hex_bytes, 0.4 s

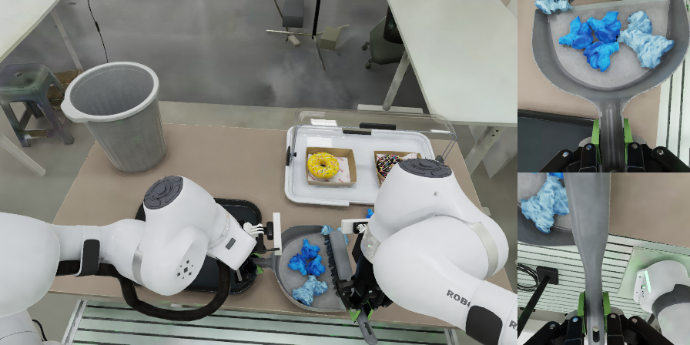R 198 691 194, -10 95 -31, 99 13 8, 21. L -5 744 315, 42 91 4, 8 0 -100, 27. Camera 823, 0 79 62, 100 0 0

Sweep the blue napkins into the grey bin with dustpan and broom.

7E99D36CA7CB80480DFFF7D37E28187FA8E47FAFEC
